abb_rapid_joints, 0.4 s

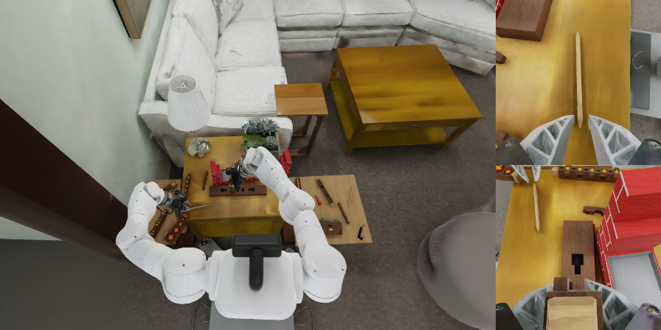R joints -29 -94 29 -31 -4 16 64, 515 110 118, -1 50 -87, 100 1 -1, 24. L joints 52 -36 -30 -47 -14 -15 -64, 409 347 36, 9 -48 -87, -98 -18 0, 15. Camera -98 8 1389, 50 1 -87, 0 -100 -1
T_ROB_R: MoveAbsJ [-29.3,-93.8,29.1,-31.1,-3.5,16.1,63.8], vmax, fine, tool0;
T_ROB_R: g_MoveTo 24.0;
T_ROB_L: MoveAbsJ [52.3,-35.8,-30.1,-47.2,-13.9,-15.3,-63.7], vmax, fine, tool0;
T_ROB_L: g_MoveTo 14.7;

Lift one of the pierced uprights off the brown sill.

T_ROB_R: MoveAbsJ [-29.1,-92.7,29.1,-34.1,-3.6,18.1,64.4], vmax, fine, tool0;
T_ROB_R: g_MoveTo 0.0;
T_ROB_L: MoveAbsJ [52.1,-32.1,-31.0,-50.7,-15.1,-14.5,-65.5], vmax, fine, tool0;
T_ROB_L: g_MoveTo 15.3;
